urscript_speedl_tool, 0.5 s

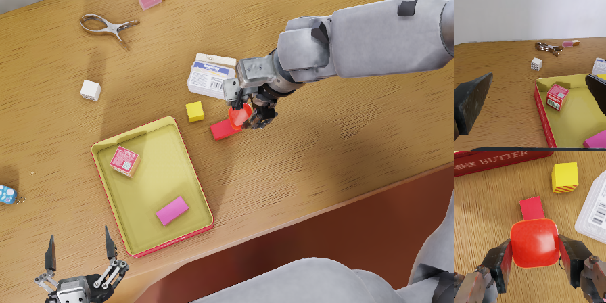R 27 1215 364, -33 94 -8, -26 -1 97, 46. L -244 1076 120, -17 26 95, 98 -1 18, 88. Camera 1299, 0 97 23, 100 0 0

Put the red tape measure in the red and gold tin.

speedl(in_tool([0.114, -0.042, 0.009, -0.05, -0.01, 0.15]), a=5) # right
rq_move(254) # right
speedl(in_tool([0.000, 0.000, 0.000, 0.00, 0.00, 0.00]), a=5) # left
rq_move(0) # left
